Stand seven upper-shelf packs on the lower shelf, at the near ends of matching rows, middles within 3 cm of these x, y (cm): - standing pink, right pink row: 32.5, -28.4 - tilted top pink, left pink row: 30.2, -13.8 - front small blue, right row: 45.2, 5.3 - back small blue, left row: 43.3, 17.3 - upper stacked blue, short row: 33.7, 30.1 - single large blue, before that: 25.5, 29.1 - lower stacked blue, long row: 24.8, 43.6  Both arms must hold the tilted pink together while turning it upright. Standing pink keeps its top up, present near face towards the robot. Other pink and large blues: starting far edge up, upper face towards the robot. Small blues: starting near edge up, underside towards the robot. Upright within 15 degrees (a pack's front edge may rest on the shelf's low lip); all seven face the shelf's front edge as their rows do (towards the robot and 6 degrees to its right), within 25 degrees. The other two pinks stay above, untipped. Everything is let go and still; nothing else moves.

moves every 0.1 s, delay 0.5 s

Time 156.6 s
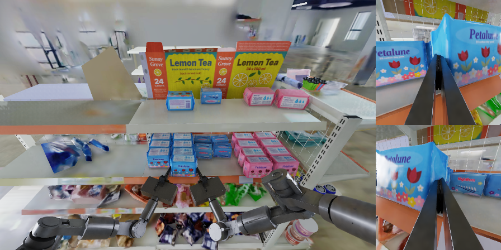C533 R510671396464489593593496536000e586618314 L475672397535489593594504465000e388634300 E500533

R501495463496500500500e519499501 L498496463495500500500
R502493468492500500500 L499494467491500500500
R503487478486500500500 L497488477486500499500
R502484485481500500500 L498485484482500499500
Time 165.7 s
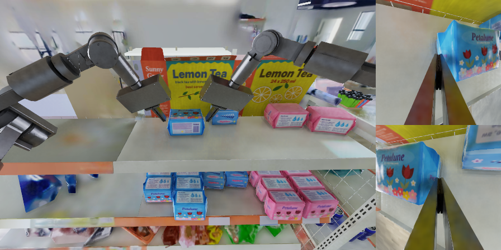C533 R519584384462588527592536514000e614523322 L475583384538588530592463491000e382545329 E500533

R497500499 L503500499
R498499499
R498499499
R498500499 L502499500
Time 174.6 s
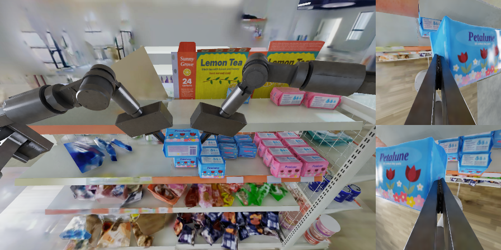C533 R511599366464588529593534513000e615523322 L476599367536588531593465491000e376555329 E500533

R497549503522499500500 L502550504521500500500
R496544505524498499500 L502545506523501500500e498572474
R496539507525498500500 L502541507524501500500e498572467
R496531511525499500500 L502533511524500499500
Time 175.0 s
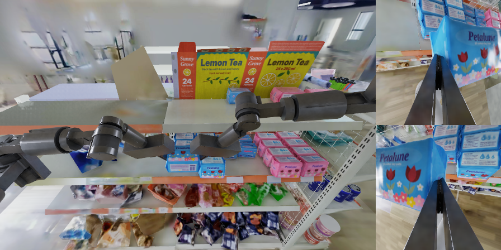C533 R511624369464584541593532517000e613531326 L476624369535583543593467486000e372574328 E500533

R496526514524499500500 L502526515523500499500
R496519518524499500500 L501520518524501500500
R497515519524499501500e491563492 L501516520524501501500
R497516519524499501500e493564488 L502515520524500501500
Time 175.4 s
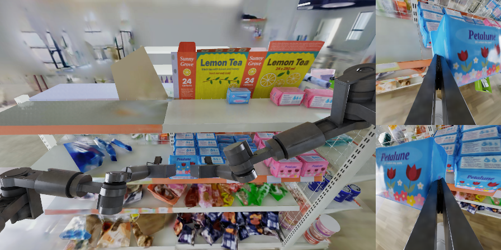C533 R511646373464563569593524526000e602549331 L476646373535563570594475476000e371602319 E500533

R498517520524499500500 L503514520525500500500
R496516519523499500500 L503514520524501500500
R498514521523500500500 L501516520523501501500
R497515516519499500500e488553474 L503514517520501502500
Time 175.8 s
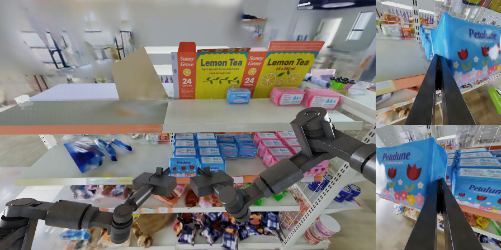C533 R511655379464538585593514533000e595573332 L476655380535538586594483469000e370620308 E500533

R497515513516499500500e489548473 L505512513516501501500
R499516509509500500500 L503513511510500500500
R497515504504500500500 L504513506506501501500
R497514503 L503513504
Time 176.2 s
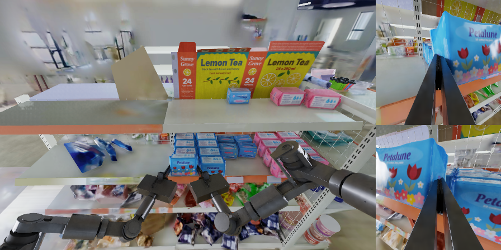C533 R510661390463502593593500537000e590600325 L475662391534501594594497466000e378631301 E500533

R497513503 L502512503
R498507502e500511492 L502507501
R498503499e503507496 L502502499
hold
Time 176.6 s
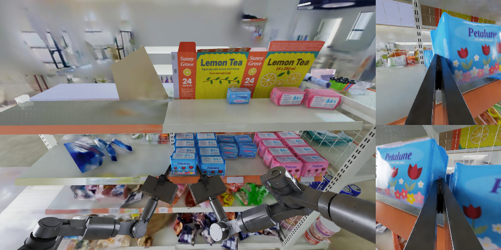C533 R510667396464484592593493536000e585616316 L476667397534484593594504466000e389635300 E500533

hold
R498500499
hold
hold
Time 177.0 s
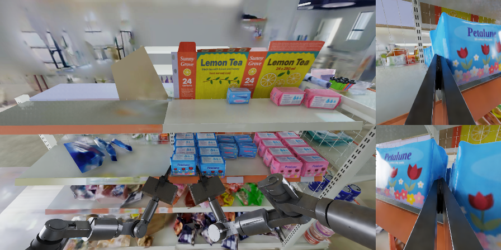C533 R510671398464483592593493536000e583621312 L475671398534482592594506466000e393636299 E500533

hold
R503499499 L493501499
R508499500 L484501499
R510500500 L481500500
R511500500 L480499501
R507499484 L488499484
R502498468e517507497 L496498467
R501498464500500500514e517508495 L499498464499500500514
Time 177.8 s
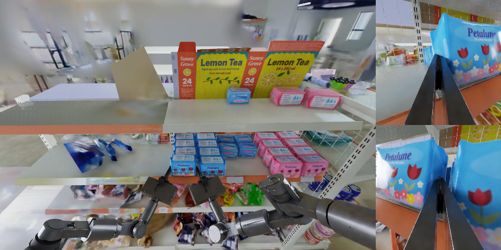C533 R510672397463484591593493536000e584621312 L475672397535482592594506465000e391636299 E500533

R503498466500500501510 L500498466499500499510
R501496470500500501525 L499496470500499499525
R501496473500500500520 L499496472500500500520
R501495477500500500537 L499495477500500500537
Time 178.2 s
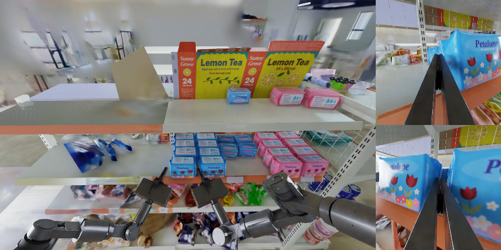C533 R512671394462483591593493537000e587621313 L469671395535482592593506465000e385635299 E500533

R501494478500500500531 L499494478500500500531
R500494479500500500540 L500495478500500500540
R501494479500500500531 L500494479500500500531
R500497488500500500514e506504497 L500497488500500500514
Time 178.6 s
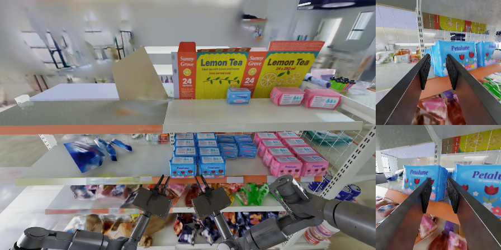C533 R512669378462483591593493537029e592623311 L470669379536482592593505464029e379638294 E500533

R500499497e505503498 L499500497
hold
hold
hold
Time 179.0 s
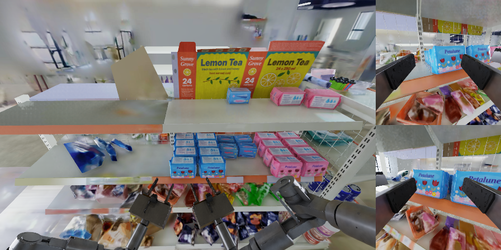C533 R513667369462483591593493537086e594624311 L470667369536482592593505464087e376639291 E500533

hold
hold
hold
hold
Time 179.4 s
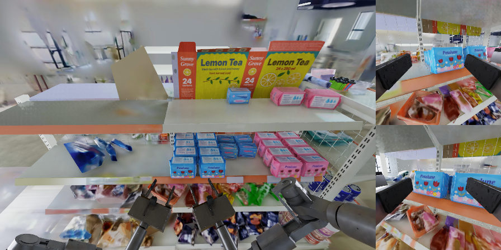C533 R513666367463483591593493537093e595625310 L470666367536482592593505464094e375640290 E500533

hold
hold
hold
hold
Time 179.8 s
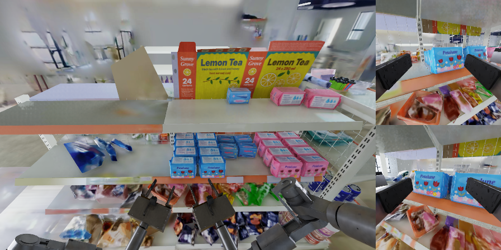C533 R513666367463483591593493537093e595625310 L470666367536482592593505464094e375640290 E500533

hold
hold
hold
hold
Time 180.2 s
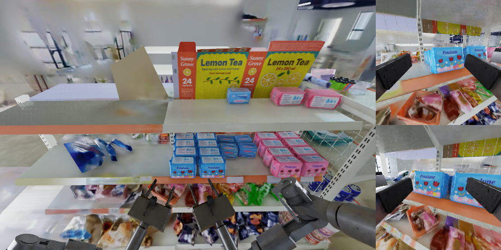C533 R513666367463483591593493537093e595625310 L470666367536482592593505464094e375640290 E500533

done
